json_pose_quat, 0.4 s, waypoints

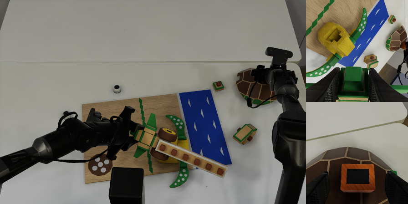R 592 -382 99, 70 -11 -70, -17 -98 -3, 60. L 274 41 207, 47 -54 -70, 65 -33 69, 30. Camera -239 -34 1082, 58 3 -82, 6 -100 0
{"right": {"position": [0.592, -0.382, 0.099], "rotation": [0.021, 0.918, -0.086, 0.385], "gripper": 0.060}, "left": {"position": [0.274, 0.041, 0.207], "rotation": [0.378, 0.811, 0.439, 0.083], "gripper": 0.030}}

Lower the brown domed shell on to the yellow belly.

{"right": {"position": [0.606, -0.384, 0.083], "rotation": [0.017, 0.920, -0.092, 0.381], "gripper": 0.062}, "left": {"gripper": 0.000}}
